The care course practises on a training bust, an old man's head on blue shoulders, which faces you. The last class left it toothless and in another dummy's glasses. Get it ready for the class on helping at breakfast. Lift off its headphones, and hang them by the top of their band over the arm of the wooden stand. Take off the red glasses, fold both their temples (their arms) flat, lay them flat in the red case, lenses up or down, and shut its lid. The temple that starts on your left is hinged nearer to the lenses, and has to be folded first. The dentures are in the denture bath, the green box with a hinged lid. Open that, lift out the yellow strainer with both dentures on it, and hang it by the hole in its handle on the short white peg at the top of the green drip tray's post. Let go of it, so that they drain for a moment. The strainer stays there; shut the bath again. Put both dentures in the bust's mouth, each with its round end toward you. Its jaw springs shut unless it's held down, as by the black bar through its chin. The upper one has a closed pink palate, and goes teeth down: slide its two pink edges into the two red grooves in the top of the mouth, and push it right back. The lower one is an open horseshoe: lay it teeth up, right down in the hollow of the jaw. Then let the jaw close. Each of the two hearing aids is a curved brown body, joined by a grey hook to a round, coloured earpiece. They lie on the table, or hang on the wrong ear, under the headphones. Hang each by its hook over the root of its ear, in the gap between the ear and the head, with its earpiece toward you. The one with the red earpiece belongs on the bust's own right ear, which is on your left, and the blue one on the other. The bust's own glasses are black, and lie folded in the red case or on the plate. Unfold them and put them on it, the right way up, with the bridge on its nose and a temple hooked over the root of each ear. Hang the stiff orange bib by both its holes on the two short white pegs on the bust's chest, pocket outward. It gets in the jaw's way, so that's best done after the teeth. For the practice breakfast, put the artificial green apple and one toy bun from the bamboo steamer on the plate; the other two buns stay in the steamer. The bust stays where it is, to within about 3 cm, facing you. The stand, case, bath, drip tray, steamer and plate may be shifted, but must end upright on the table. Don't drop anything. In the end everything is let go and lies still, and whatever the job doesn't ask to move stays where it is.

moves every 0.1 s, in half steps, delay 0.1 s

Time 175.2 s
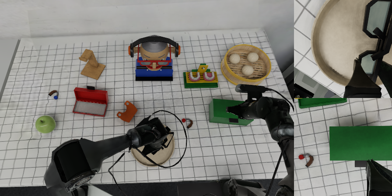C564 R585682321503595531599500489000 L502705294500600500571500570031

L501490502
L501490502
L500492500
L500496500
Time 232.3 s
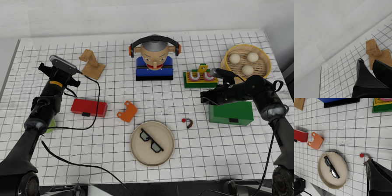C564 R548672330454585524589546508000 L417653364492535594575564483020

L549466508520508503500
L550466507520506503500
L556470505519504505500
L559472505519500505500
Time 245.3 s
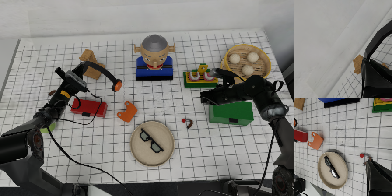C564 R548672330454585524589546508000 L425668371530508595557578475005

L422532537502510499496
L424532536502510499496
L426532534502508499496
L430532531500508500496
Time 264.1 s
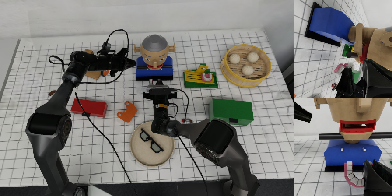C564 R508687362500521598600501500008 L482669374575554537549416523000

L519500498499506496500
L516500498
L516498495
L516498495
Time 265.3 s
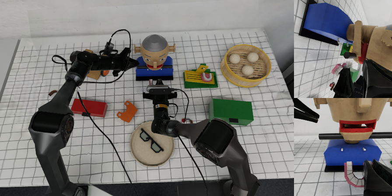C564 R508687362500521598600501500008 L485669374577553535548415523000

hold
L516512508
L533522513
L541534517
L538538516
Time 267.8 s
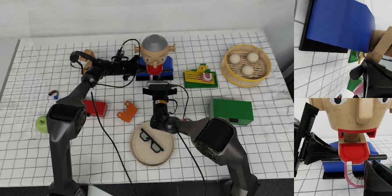C564 R509685365502520598600501497008 L493688380579552534547414521000

R496506498 L496520501
R497504500 L496518501
L496516498
L496512498
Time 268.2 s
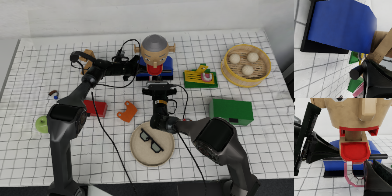C564 R508685365501521598600501498008 L493689380578552534547415522000

L496510498
L496508498
L498506497
L498506497
L498504497
L498504497
L498504497
L500502497
L500502497
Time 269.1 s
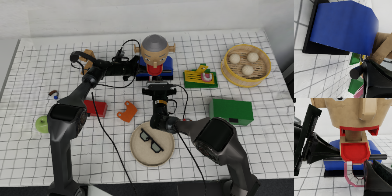C564 R508686365501521598600501498008 L492689381578552535547415522000

hold
hold
L500502497
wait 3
L500506500
L501510504
L501508502
L501506502
L503504500
L503504500
L503504500
L501504502
hold
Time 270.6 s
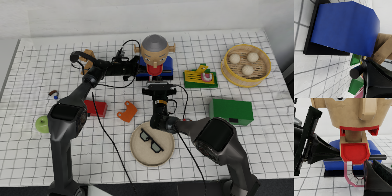C564 R508686365501521598600501498008 L492690381578552535547415522000

hold
R501494517
R500488533
R500484540
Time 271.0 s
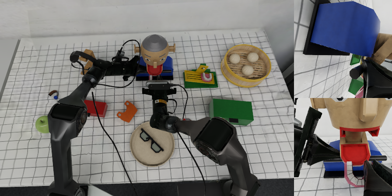C564 R508685367502521598600501498008 L492690381578552534547415522000

R500486540
R500488536
R497488532
R496488528
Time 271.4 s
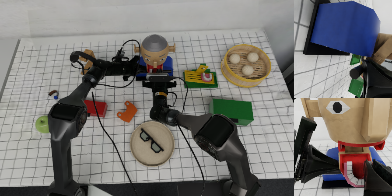C564 R508683373502521598600501498008 L492690381578552534547415522000

R498490524
R500494520
R499498511
R499500506
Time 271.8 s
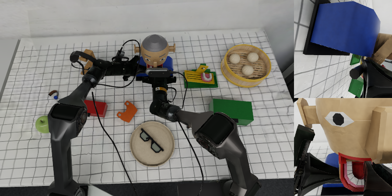C564 R508681377502521598600501498008 L492690381578552534547415522000

R498506504
R499512506
R499514508
R499514508
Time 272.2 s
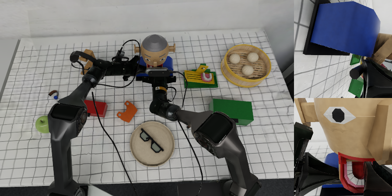C564 R508682378502522598600501498008 L492690381578552534547415522000

R496508505
R497506502
R498504501
hold
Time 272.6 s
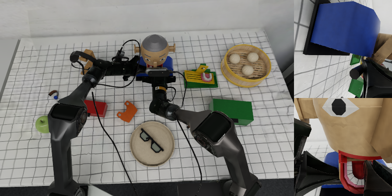C564 R508683379502522598600500498008 L492690381578552534547415522000

hold
hold
hold
hold
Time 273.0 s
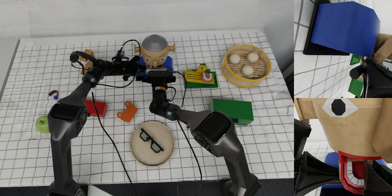C564 R508683379502521598600501498008 L492690381578552534547415522000

hold
R500502500500498500515
R500502500500498500515
R500502500500498500509
hold
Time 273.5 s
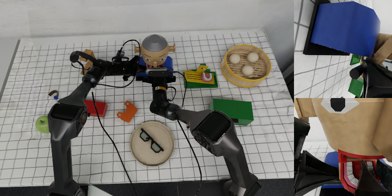C564 R508684379501521598600501499021 L492690381578552534547415522000

hold
hold
hold
hold
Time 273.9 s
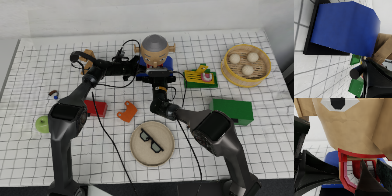C564 R508684379501521598600501499022 L492690381578552534547415522000

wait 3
R501492484
R500488470
R498486461
R498482464
R500478470
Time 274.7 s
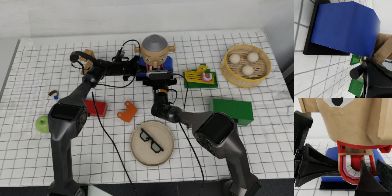C564 R508684375500523597600499500022 L492690381578552534547415522000

R502478483502504503500
R505480486502506503500
R503480485504504502500
R504482482504504502500
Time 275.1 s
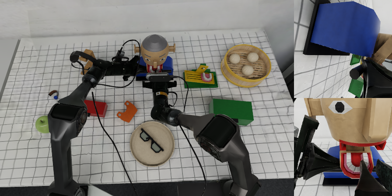C564 R508683372500524597600501500022 L492690381578552534547415522000

R501482482
R502482483504504502500
R503482488504504502500
R504484492504504502500
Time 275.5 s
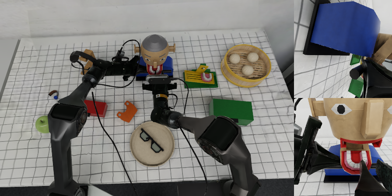C564 R508682369500524597600500500022 L492690381578552534547415522000

R503486498504504502500
R504486499
R504486499
R503486500
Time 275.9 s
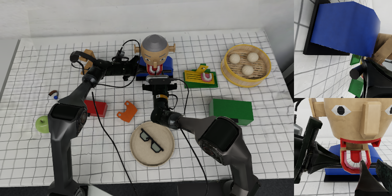C564 R508681368500523597600500500022 L492690381578552534547415522000

R502490499
R500494500
R500494500
R498496501
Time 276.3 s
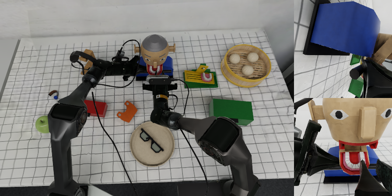C564 R508681368501522597600501499022 L492690381578552534547415522000

hold
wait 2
R498492471
R499488443
R501492449 L500482490
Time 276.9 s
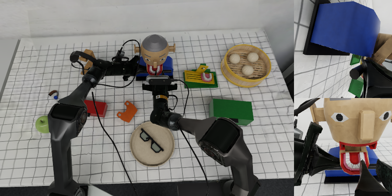C564 R508679366501521598600501499022 L492690381578552534547415522000

R504500472 L500464480
R505506491 L499450476
R508508497 L502440473
R506508498 L506442475
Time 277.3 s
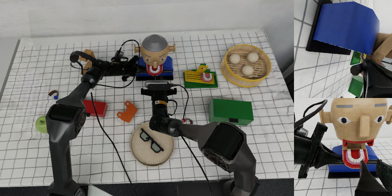C564 R507677361500521598600501499022 L491689380576554535548416524000

R506508498 L510438480504504495500
R504506499 L511434484504504495500
R504504499 L512432486505504494500
L513434487505504494500
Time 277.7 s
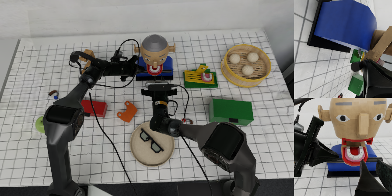C564 R507678361501521598600501499022 L490687379575556535550417525000

L514434489507504492500
L514430489507504492500
L514428489507504492500
L514424489507504492500
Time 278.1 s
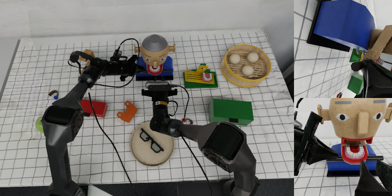C564 R507678361501522598600501499022 L490686378575556535550417526000

L515426491507504492500
L517428492507506492500
L517432492508506491500
L517434492508506491500
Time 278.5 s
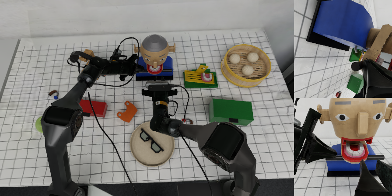C564 R508678361501522598600501499022 L490684378574557534551418527000

L517436492508504491500
L517434492508504491500
L515442493508504491500
L512454499507502492500
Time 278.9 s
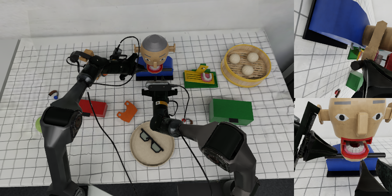C564 R508678361501522598600501499022 L491681376576556533550417525000

L506468505506498495500
L500482507
L499492506
L499498506
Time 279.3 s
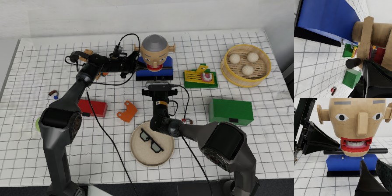C564 R508678361501522598600501499022 L492677376577554533549416523000

L498500504
L498500504
hold
hold
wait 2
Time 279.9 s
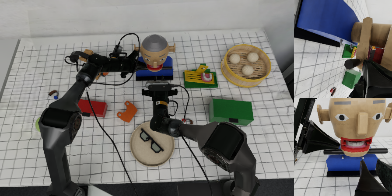C564 R508678361501522598600501499022 L492676376577553534548415523000

hold
hold
R517498477497500500537 L489494496
R536496452496500501537 L480488490
R547496436493498500522 L472484486
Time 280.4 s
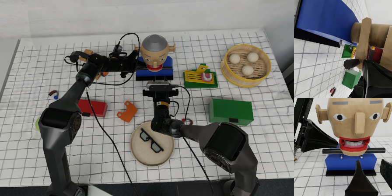C564 R509678360501522598600501499036 L492676376577553534548415523000

R532496453494498502500 L476494488
R529496450494498502500 L466492486
R535496443494498502500 L460488480
R543498432491498502500 L453484475494502499500
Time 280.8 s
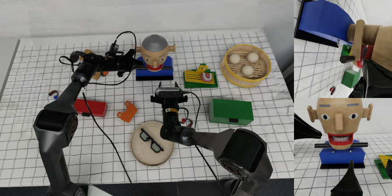C564 R517677350501525597600501499058 L489672375577553536548415521000

R531500451494498502500 L464490480
R535500453492498503500 L478500484496504501500
R541500448489498506500 L489508489496504501500
R539500450488496504500 L494512489494504502500
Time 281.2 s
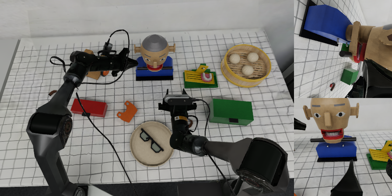C564 R525675342500528596600502499058 L484668374577552537547415521000

R538506458483494508500 L494512489494502502500
R539508465479490509500 L494512492
R535508480476486511500 L495510494
R535508496475486514500 L495506496
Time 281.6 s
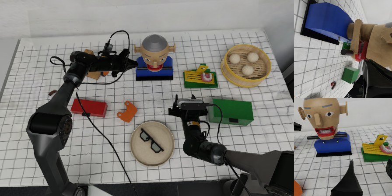C564 R532674335497534594600508500058 L484669373577553535548415521000

R534502514475482514500 L496506498
R534496527475478514500 L499504498
R544494527476476508500
R551488524476476505500
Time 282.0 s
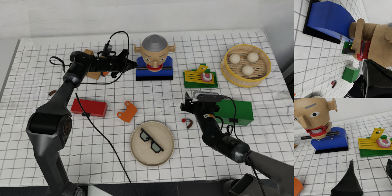C564 R543674338488547587598520502058 L483670372577553534548415523000

R531488514483480501500
R537492499483482498500
R550494489482484496500
R554492489480486497500
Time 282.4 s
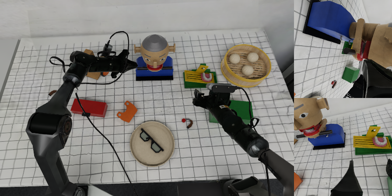C564 R552673340481556581597523507058 L483670372577553534548415523000

R557496479478488494500
R561502471474490495500
R554504471476492495500
R551510474474494495500
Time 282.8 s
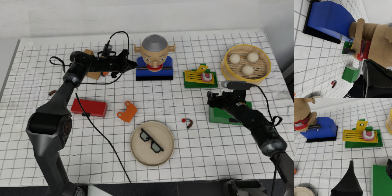C564 R562672337480564574597522507058 L483670372577553534548415523000

R550514477472496494500
R545520490471498495500
R538528504470498498500
R525536529473498501500
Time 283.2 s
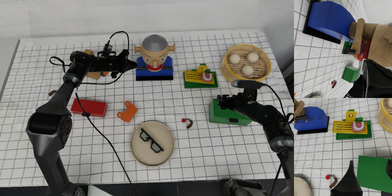C564 R573674334482575563598520504058 L483670372577553534548415523000

R517538548476500501500
R504538565480498503500
R494538575484498502500
R485534569487496503500
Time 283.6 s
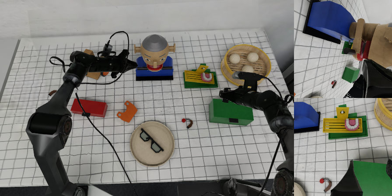C564 R577679340483581556598521500058 L483670372577553534548415523000

R482532572488496501500
R481530577491496502500
R479532581491496502500
R483526556493496500500
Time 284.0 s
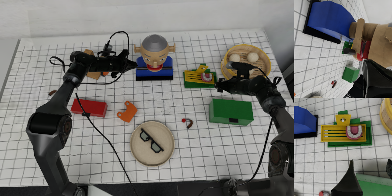C564 R575685354481584551598522500058 L483670372577553534548415523000

R481526557493496500500
R481528560493496500500
R479528564491496502500
R479528554491496502500
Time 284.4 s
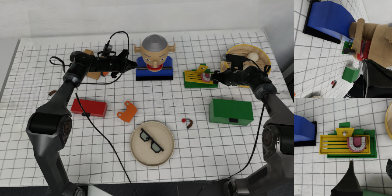C564 R573688365481585549598522499058 L483670372577553534548415523000

R482530539491496502500
R484532528493496500500
R486532521494496502500
R487528515496496501500
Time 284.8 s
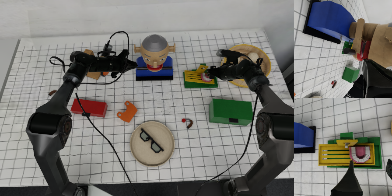C564 R571692372480586547597523499058 L483670372577553534548415523000

R487522515
R488518517
R489518519
R489518519
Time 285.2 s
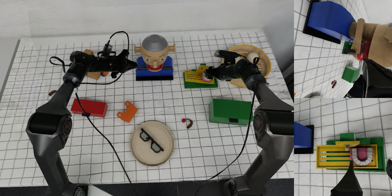C564 R571695373480587545597523499058 L483670372577553534548415523000

R489516516
R490510513
R490506510
R492506509
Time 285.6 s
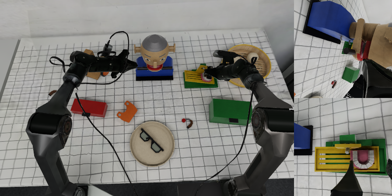C564 R570697374480587545597523499058 L483670372577553534548415523000

R493506508
R493506508
R494504505
R495502504
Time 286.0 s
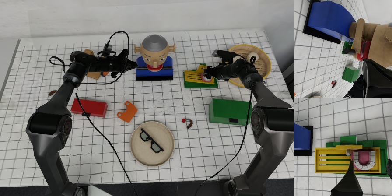C564 R570697375480587545597523500058 L483670372577553534548415523000

hold
hold
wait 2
R498510504
R496518508499498498500
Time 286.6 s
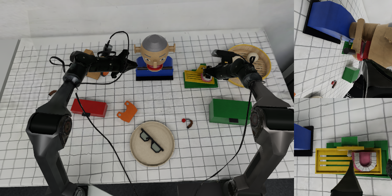C564 R569698376480587545597523500058 L483670372577553534548415523000

R495520509
R495518509
R496516508
R497514510
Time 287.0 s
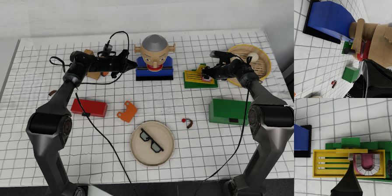C564 R568701377480587544597522500058 L483670372577553534548415523000

R497514510
R496512511
R496510508
R498504504
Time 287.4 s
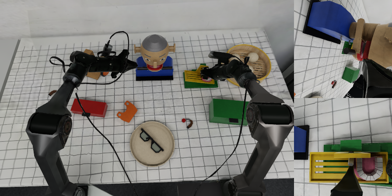C564 R568704378480588544598522500058 L483670372577553534548415523000

hold
hold
hold
R500498500503498500494
R500498500500498500494
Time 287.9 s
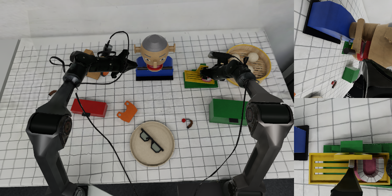C564 R568704378480587544598522500057 L483670372577553534548415523000

R500500500500498500488
R499500498500500500488
R499502498500500500488
R499502498500500500488
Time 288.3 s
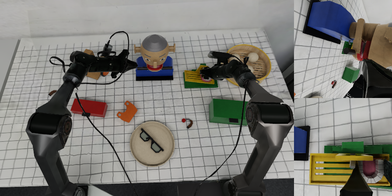C564 R567704379480587545597522501044 L483670372577553534548415523000

R500502497500500500494
R500502497500500500494
R500502497500500500494
R500502497498500501504
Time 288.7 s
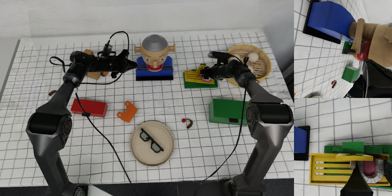C564 R567704379480587545598522501043 L483670372577553534548415523000

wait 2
R502488496 L505494486512494506536
R505476494 L511490471523488513536
R509464488 L517486467532484518524
R515454486 L526482465536482520505
